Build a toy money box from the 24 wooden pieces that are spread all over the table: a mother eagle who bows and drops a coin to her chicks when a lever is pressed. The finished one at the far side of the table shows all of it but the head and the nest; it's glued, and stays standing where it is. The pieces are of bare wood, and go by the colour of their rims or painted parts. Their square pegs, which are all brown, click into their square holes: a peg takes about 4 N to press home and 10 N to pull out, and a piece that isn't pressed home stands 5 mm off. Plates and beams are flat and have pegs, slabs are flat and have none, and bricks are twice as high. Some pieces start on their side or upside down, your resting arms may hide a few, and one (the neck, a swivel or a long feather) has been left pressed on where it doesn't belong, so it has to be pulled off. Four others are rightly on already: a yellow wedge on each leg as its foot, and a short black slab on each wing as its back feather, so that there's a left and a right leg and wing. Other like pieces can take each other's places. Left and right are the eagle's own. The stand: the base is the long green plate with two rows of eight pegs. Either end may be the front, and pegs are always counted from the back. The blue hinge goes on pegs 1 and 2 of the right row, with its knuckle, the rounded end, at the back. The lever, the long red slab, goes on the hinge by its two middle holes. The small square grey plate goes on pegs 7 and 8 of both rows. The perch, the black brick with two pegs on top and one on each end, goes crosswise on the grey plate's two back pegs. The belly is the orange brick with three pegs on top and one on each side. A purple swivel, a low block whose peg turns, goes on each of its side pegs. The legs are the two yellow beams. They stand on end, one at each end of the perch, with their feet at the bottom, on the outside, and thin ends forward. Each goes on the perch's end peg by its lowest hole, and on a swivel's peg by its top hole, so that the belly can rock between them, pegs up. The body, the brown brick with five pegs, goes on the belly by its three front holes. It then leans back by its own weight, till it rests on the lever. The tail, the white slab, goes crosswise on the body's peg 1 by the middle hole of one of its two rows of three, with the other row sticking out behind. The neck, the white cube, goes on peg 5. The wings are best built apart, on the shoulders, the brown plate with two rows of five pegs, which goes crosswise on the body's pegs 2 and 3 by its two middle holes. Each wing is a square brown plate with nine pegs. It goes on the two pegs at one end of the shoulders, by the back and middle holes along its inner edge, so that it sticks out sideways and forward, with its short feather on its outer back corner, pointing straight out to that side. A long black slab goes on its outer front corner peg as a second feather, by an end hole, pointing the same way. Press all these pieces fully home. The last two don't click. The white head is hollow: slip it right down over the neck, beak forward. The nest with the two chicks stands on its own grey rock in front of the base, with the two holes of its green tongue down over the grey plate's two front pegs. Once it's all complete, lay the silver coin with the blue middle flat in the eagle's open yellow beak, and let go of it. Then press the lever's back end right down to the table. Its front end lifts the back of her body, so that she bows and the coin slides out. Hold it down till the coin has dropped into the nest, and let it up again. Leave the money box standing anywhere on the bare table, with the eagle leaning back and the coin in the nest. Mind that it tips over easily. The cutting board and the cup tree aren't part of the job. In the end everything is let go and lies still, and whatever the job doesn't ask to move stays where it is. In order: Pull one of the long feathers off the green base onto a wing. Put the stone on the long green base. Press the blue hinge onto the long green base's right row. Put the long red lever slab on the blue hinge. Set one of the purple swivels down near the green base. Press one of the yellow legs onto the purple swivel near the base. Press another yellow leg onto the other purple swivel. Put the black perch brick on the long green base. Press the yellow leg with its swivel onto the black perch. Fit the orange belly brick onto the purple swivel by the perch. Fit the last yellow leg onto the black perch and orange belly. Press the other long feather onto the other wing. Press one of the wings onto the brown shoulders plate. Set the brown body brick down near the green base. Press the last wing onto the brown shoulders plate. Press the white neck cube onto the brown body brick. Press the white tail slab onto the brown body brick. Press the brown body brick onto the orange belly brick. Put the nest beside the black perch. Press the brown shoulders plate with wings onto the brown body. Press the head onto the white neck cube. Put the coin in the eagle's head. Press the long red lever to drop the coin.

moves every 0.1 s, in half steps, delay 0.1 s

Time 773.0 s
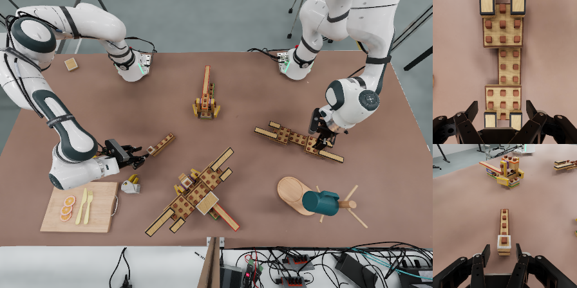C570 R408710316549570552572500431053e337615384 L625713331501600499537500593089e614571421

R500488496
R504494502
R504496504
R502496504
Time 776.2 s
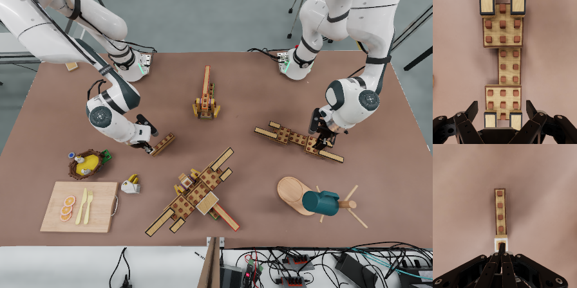C570 R415709320504600505572500431001e357581404 L625713331501600499537500593089e614571421

R488496505492500508500
R492496506494500506500
R496498504
hold
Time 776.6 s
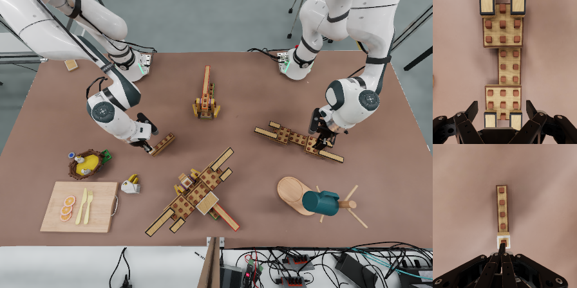C570 R413709321501600501572500431001e358579406 L625713331501600499537500593089e614571421

hold
R500504498
R502504496
R504504498
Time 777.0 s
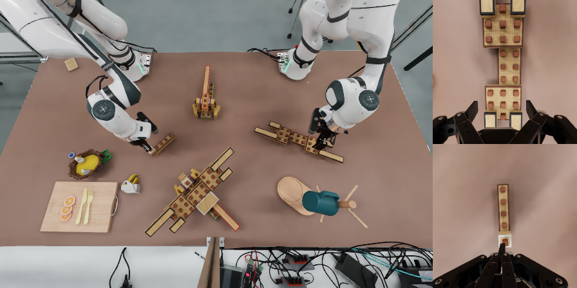C570 R413708321500600500572500430001e358579407 L625713331501600499537500593089e614571421

R504502498
R504502498
R504502498
R504502498
R504502498
R504502498
R504502498
R504502498
R504502498
R504502498
R504502498
R504512498
R504522496
R504526496
R500528496
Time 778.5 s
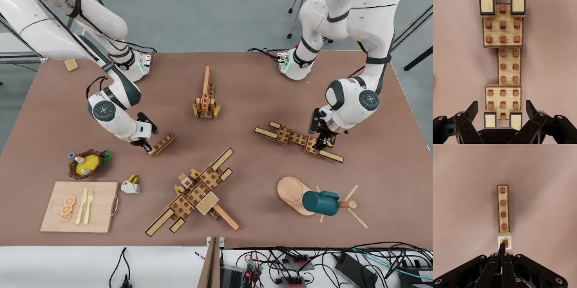C570 R413709321500600500572500430001e358579406 L625713331501600499537500593089e614571421

R498524494
R498518494
R498514494
R498510492
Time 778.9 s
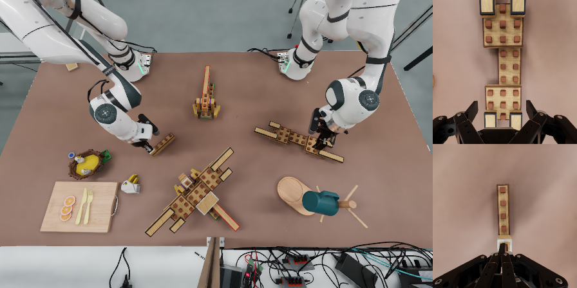C570 R413713322502600501573500431001e357581404 L625713331501600499537500593089e614571421

R498510492
R498514494
R498516494
R496518496
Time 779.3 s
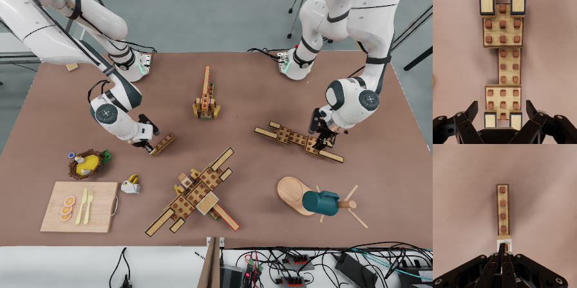C570 R414713322502600501573500431001e357581404 L625713331501600499537500593089e614571421

R496522498
R494524500
R494526500
R492530502
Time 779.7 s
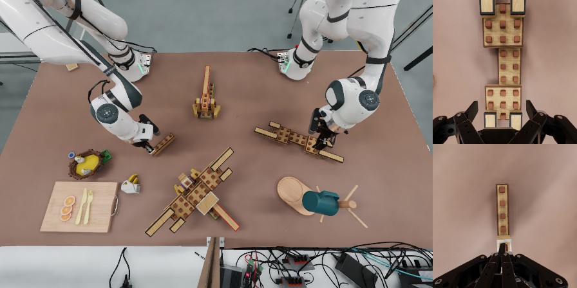C570 R414713321501600500573499431001e357581404 L625713331501600499537500593089e614571421

R492532504
R492534506502502502500
R492536506
R492538508
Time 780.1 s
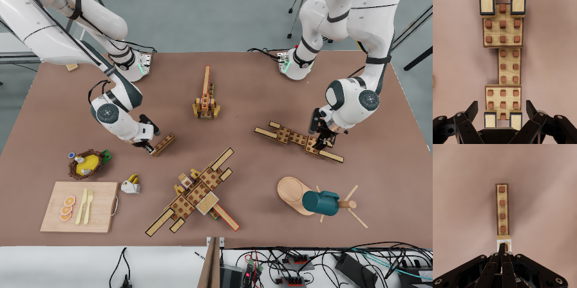C570 R414713321501600500573499431001e358581404 L625713331501600499537500593089e614571421

R492538508
R494534508
R496528506
R496528506
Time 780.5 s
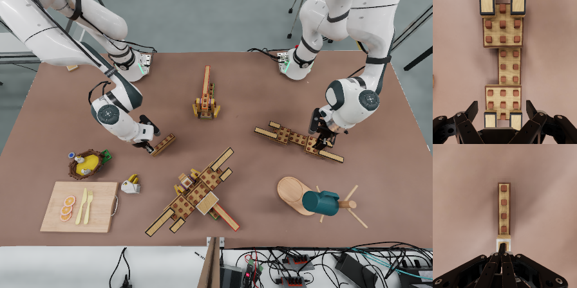C570 R413715321501600500573500431001e358582403 L625713331501600499537500593089e614571421

R496528506
R496528506
R496528506
R496528506
R496520504
R498512502502500500500
R500506502
R500500500
R500494498
R498488496500502502500
R496470496
R496454498
R496430502
R492412506
R486424509
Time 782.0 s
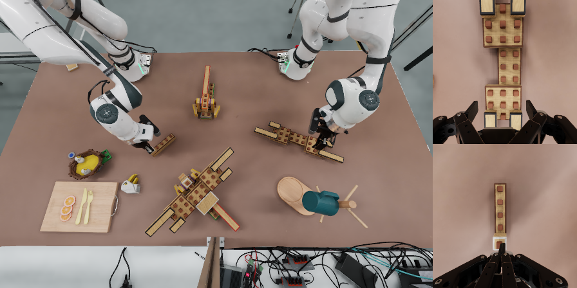C570 R415711319502600499572498431001e357581404 L625713331501600499537500593089e614571421

R483442513
R483464517
R485478519
R485482519
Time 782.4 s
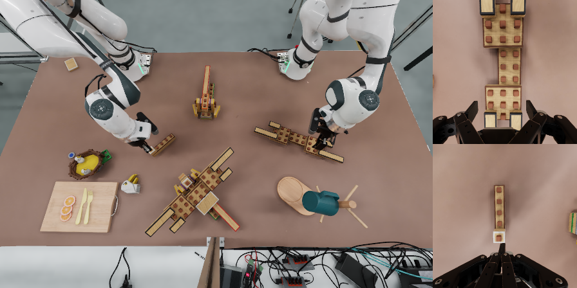C570 R415704318501600498572498431001e358579407 L625713331501600499537500593089e614571421

R485484519
R487484517
R489486513
R491490512
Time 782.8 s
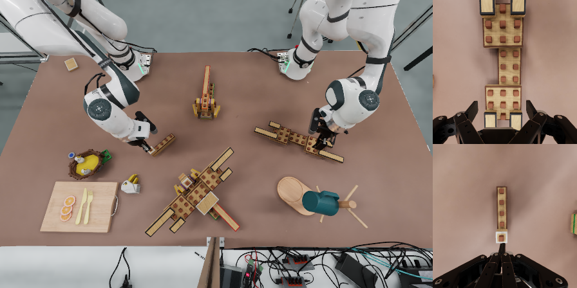C570 R414703320501600501572500431001e358578408 L625713331501600499537500593089e614571421

R494498508
R498502504
R500504500
R502504498
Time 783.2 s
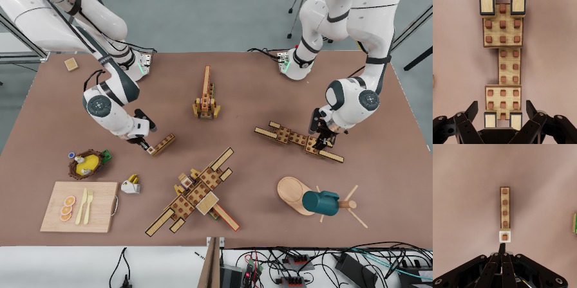C570 R413702321499600500572501431001e359576410 L625713331501600499537500593089e614571421

R502504496
R504502494
R504502494
R506502494
R506502494
R506502494
R504502496
R504502496
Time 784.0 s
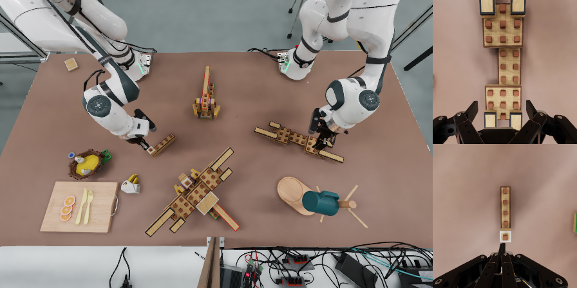C570 R413702321499600500572501431001e359576410 L625713331501600499537500593089e614571421

R504504496
R504504498
R504504498
R504504498
R482492503500502498540
R460480508500506498540
R431478516500512500540
